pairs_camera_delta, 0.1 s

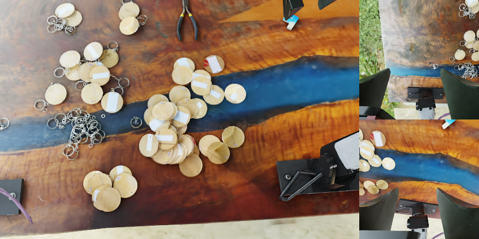R 223 -204 589, -6 2 100, 95 -31 6, 65. L -503 -193 495, -6 -19 98, 100 -7 4, 87. Camera 715, 0 -34 -94

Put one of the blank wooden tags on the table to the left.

R: position x=-60 y=+16 z=+42 rotation rx=-4.8 ry=+1.8 rz=-4.3 grip=-1
